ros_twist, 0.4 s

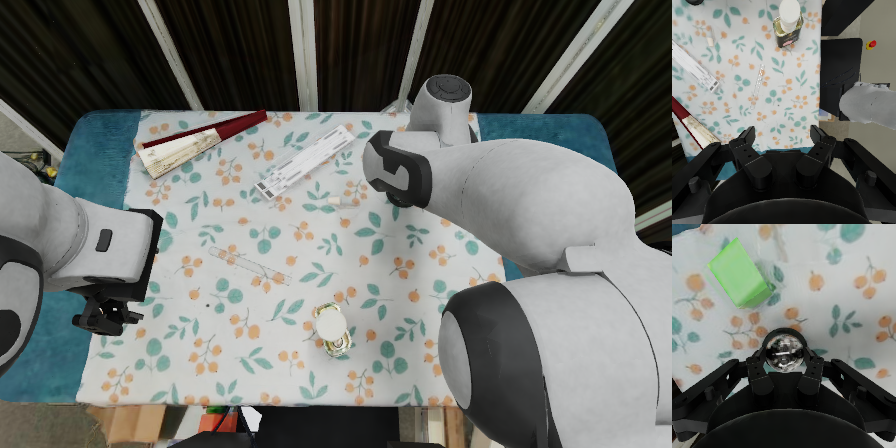R 651 -180 38, 0 0 -100, -97 23 0, 59. L 336 245 312, 1 -2 -100, -100 1 -1, 85. Camera 230 -17 820, 37 0 -93, 4 -100 1

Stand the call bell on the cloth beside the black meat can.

right_twist: {linear: {x: -0.222, y: -0.009, z: 0.073}, angular: {x: 0.01, y: 0.00, z: 0.05}}
right_gripper: {position: 0.019}
left_twist: {linear: {x: 0.000, y: 0.000, z: 0.000}, angular: {x: 0.00, y: 0.00, z: 0.00}}
left_gripper: {position: 0.085}
